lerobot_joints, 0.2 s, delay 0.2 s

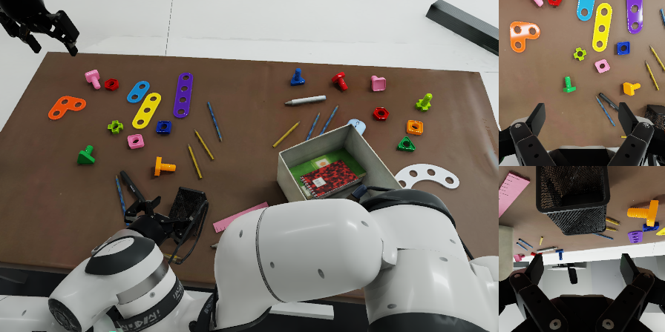R joints 53 28 33 -99 -69 96 -49, 294 179 124, 78 -21 -58, 30 95 6, 88. L joints -1 -1 4 -92 -1 93 9, 558 464 340, 3 -1 -100, -7 -100 1, 87. Camera -8 -38 847, 51 6 -86, 9 -100 -2
{"right_j1.pos": 52.9, "right_j2.pos": 28.4, "right_j3.pos": 32.8, "right_j4.pos": -98.8, "right_j5.pos": -69.2, "right_j6.pos": 95.9, "right_j7.pos": -49.2, "right_grip.pos": 100, "left_j1.pos": -1.2, "left_j2.pos": -0.6, "left_j3.pos": 3.5, "left_j4.pos": -91.6, "left_j5.pos": -0.9, "left_j6.pos": 92.9, "left_j7.pos": 9.1, "left_grip.pos": 100}

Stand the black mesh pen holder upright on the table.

{"right_j1.pos": 51.1, "right_j2.pos": 27.2, "right_j3.pos": 32.9, "right_j4.pos": -104.1, "right_j5.pos": -72.4, "right_j6.pos": 101.0, "right_j7.pos": -51.9, "right_grip.pos": 100, "left_j1.pos": -1.2, "left_j2.pos": -0.6, "left_j3.pos": 3.5, "left_j4.pos": -91.6, "left_j5.pos": -0.9, "left_j6.pos": 92.9, "left_j7.pos": 9.1, "left_grip.pos": 100}
